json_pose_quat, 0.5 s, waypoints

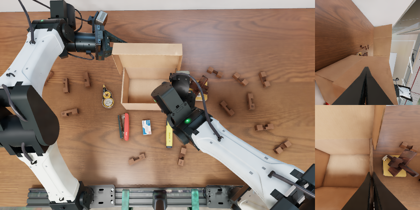R 347 -57 93, 67 -2 -74, -3 -100 1, 6. L 475 113 183, 12 -94 -31, -3 -32 95, 0. Camera 145 4 705, 25 1 -97, 0 -100 -1
{"right": {"position": [0.347, -0.057, 0.093], "rotation": [0.007, 0.933, -0.012, 0.361], "gripper": 0.006}, "left": {"position": [0.475, 0.113, 0.183], "rotation": [0.583, 0.810, 0.022, 0.060], "gripper": 0.000}}

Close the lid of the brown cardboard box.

{"right": {"position": [0.347, -0.058, 0.094], "rotation": [0.009, 0.932, -0.016, 0.362], "gripper": 0.000}, "left": {"position": [0.474, 0.115, 0.192], "rotation": [0.589, 0.805, 0.022, 0.065]}}
